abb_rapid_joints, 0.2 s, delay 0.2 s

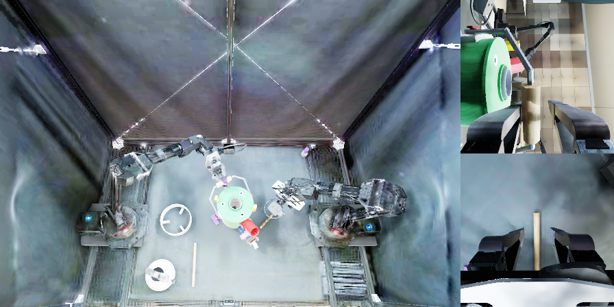R joints -26 -12 48 0 52 -69, 97 -255 61, -1 0 -100, -72 -69 1, 35. L joints 42 24 1 -87 97 25, 104 17 279, -85 -53 1, 0 1 100, 24. Camera -248 10 1228, 45 -1 -89, 0 -100 1
T_ROB_R: MoveAbsJ [-25.5,-11.6,48.4,0.5,52.3,-69.1], vmax, fine, tool0;
T_ROB_R: g_MoveTo 35.0;
T_ROB_L: MoveAbsJ [41.6,24.4,1.0,-87.2,96.9,25.2], vmax, fine, tool0;
T_ROB_L: g_MoveTo 24.2;

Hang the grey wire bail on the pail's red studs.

T_ROB_R: g_MoveTo 35.1;
T_ROB_L: MoveAbsJ [44.5,27.6,1.6,-85.2,99.4,29.0], vmax, fine, tool0;
T_ROB_L: g_MoveTo 23.4;
